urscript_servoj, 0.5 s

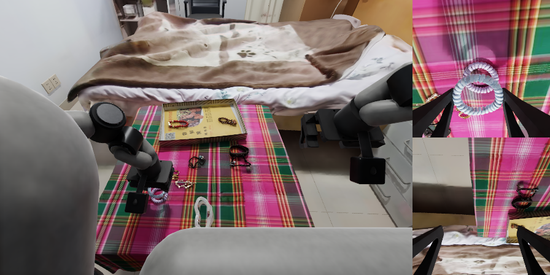R joints 49 97 99 -141 18 -51 -89, 348 -200 216, 32 -1 -95, 2 100 -1, 89. L joints -55 74 -73 -121 -57 -47 -49, 330 206 47, -1 -1 -100, 11 99 -1, 56. Torso joints 320. Base. Camera 64 62 528, 70 1 -72, 0 -100 -1
servoj([0.8608, 1.7009, 1.7236, -2.4540, 0.3095, -0.8964, -1.5538]) # right
rq_move(2) # right
servoj([-0.9651, 1.2989, -1.2773, -2.1196, -0.9900, -0.8259, -0.8622]) # left
rq_move(96) # left
set_torso([0.320])
set_base([0.000, 0.000, 0.0000])

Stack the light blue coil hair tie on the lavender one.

servoj([-0.9624, 1.2991, -1.2818, -2.1123, -0.9928, -0.8184, -0.8565]) # left
rq_move(113) # left
